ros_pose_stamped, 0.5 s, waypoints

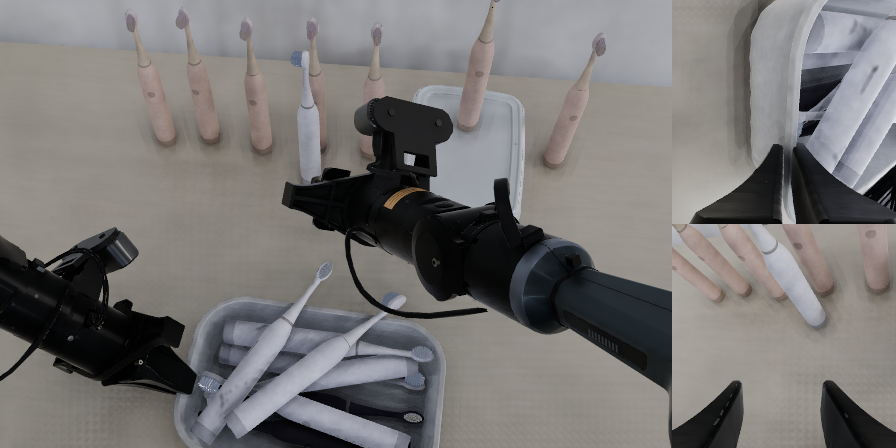R 410 -7 145, 63 46 -63, 21 -88 -44, 42. L 239 132 72, -5 -64 -77, -5 -76 64, 6. Camera -3 -40 727, 54 5 -84, 9 -100 0
right_pose: {position: {x: 0.4104, y: -0.0067, z: 0.1447}, orientation: {x: -0.902, y: -0.017, z: -0.352, w: 0.249}}
right_gripper: {position: 0.0416}
left_pose: {position: {x: 0.2388, y: 0.1324, z: 0.0716}, orientation: {x: 0.939, y: -0.033, z: -0.017, w: 0.342}}
left_gripper: {position: 0.0057}

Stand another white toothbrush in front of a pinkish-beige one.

right_pose: {position: {x: 0.3273, y: -0.0184, z: 0.1440}, orientation: {x: -0.947, y: 0.193, z: -0.095, w: 0.239}}
right_gripper: {position: 0.0423}
left_gripper: {position: 0.0007}
